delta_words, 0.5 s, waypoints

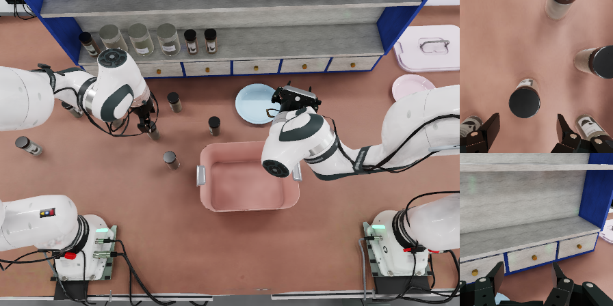R 215 792 517, 31 34 89, 95 0 -33, 63. L -287 927 469, 0 100 2, 1 -2 100, 72. Camera 1045, -1 94 35, 100 1 0

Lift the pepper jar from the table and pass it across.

R right 0 open 1 L left 13 down 12 near 9 tipnear 1 ccw 2 close 1
